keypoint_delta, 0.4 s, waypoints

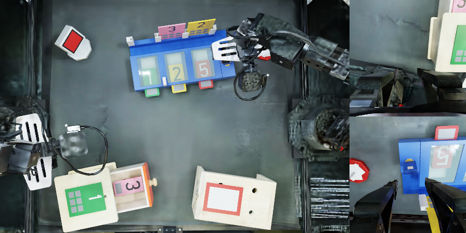R 179 742 205, 0 100 0, -99 0 -14, 41. L -282 649 -46, 0 100 -1, 20 0 -98, 29. Camera 853, 2 100 5, 100 -2 0

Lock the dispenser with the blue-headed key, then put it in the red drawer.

R501546500495500501504500500 L500500500502500496500500505
